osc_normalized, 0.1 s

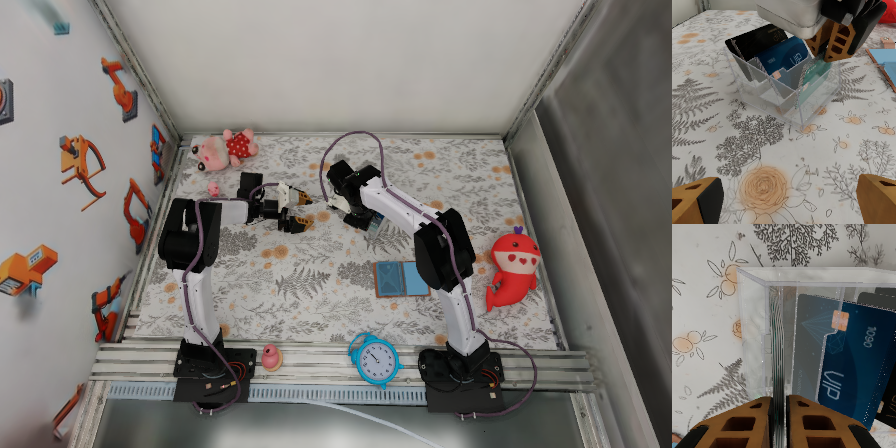R 383 -76 70, 21 -15 -97, 85 -46 26, 5. L 411 88 64, 9 -96 -27, -100 -10 2, 66. Camera -118 -12 946, 48 2 -87, 2 -100 -1

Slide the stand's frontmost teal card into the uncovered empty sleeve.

[-0.004, -0.002, 0.001, -0.001, 0.000, 0.006, 0.96, 0.000, 0.000, 0.000, 0.000, 0.000, 0.000, -0.42]
